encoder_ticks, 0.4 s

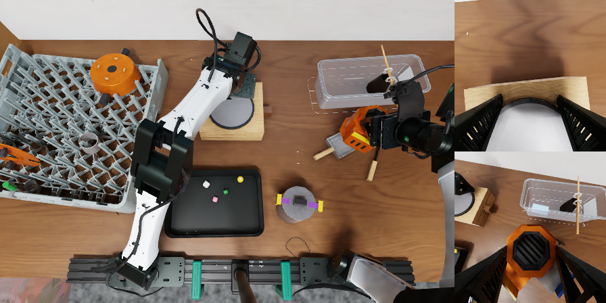R joints -19 77 67 -45 -21 -27, 344 -315 214, 62 15 -77, 23 -97 0, 68. L joints -27 136 119 -47 -8 -18, 521 22 81, 44 -6 -89, -12 -99 1, 79. Camera 64 35 789, 33 1 -94, 1 -100 0
1832,2928,2811,1535,1811,1742,68,1742,3597,3403,1510,1962,1847,79

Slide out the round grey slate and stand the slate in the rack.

1832,2928,2811,1535,1811,1742,27,1719,3509,3255,1545,1959,1825,80
